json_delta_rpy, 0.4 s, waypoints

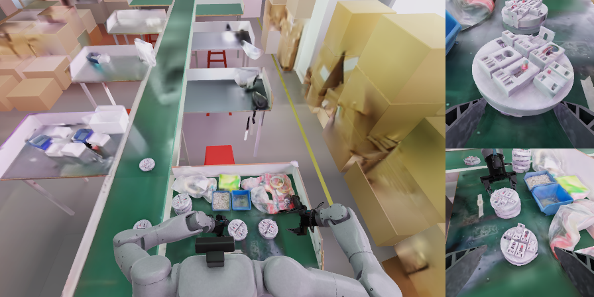R 283 -356 173, 23 71 -67, 95 -31 0, 83. L 299 -69 16, 6 -70 -71, -100 -8 0, 77. Camera -113 -18 1223, 64 -2 -76, -4 -100 -1

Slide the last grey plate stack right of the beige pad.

{"right": {"position": {"x": -0.2, "y": 0.0, "z": -0.1}, "grip": 0.99}, "left": {"position": {"x": -0.3, "y": -25.9, "z": -0.4}, "rotation": {"roll": 0.0, "pitch": 0.1, "yaw": 0.0}, "grip": 0.93}}
